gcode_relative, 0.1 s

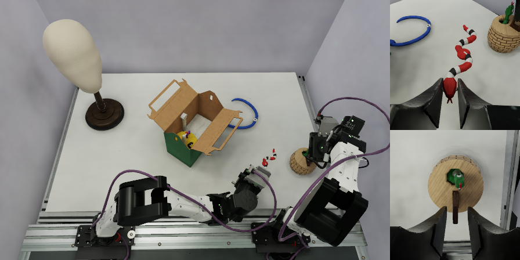R 245 -446 116, 48 -4 -88, -8 -100 0, 30. L 182 -214 130, 84 -53 -11, -54 -84 -8, 21. Camera -154 3 952, 53 -1 -85, -1 -100 1

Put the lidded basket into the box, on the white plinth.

T1 G91 G1 X0.0 Y0.0 Z0.0 A0.0 B0.0 C0.0 S30.5
T2 G91 G1 X0.0 Y0.0 Z0.0 A0.0 B0.0 C0.0 S15.7
